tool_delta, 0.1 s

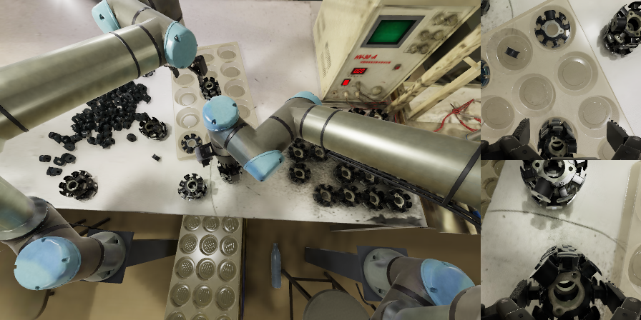R -47 644 235, -1 100 0, -33 -1 95, 86. L -190 542 528, 0 100 0, -95 0 30, 87. Camera 745, -1 93 37, 100 1 0

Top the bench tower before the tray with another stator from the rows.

R499500506500500500460 L500500500500500500501
